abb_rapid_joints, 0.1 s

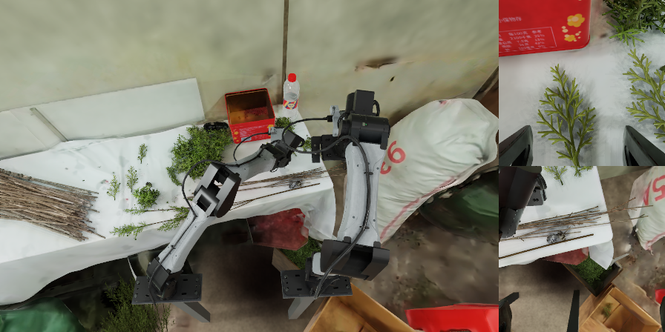R joints -13 77 98 -85 -6 -11, 273 -273 309, 46 1 -89, -1 -100 -1, 98. L joints -45 147 121 -27 -33 -36, 499 -142 40, 74 2 -68, 3 -100 0, 62. Camera -192 -45 938, 57 1 -82, -3 -100 -3
T_ROB_R: MoveAbsJ [-12.8,77.2,98.4,-84.7,-6.1,-10.6], vmax, fine, tool0;
T_ROB_R: g_MoveTo 98.2;
T_ROB_L: MoveAbsJ [-45.3,147.2,121.0,-27.2,-32.5,-35.7], vmax, fine, tool0;
T_ROB_L: g_MoveTo 62.3;

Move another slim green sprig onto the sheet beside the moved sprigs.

T_ROB_L: MoveAbsJ [-44.3,149.3,121.1,-25.8,-31.1,-34.1], vmax, fine, tool0;
T_ROB_L: g_MoveTo 62.8;
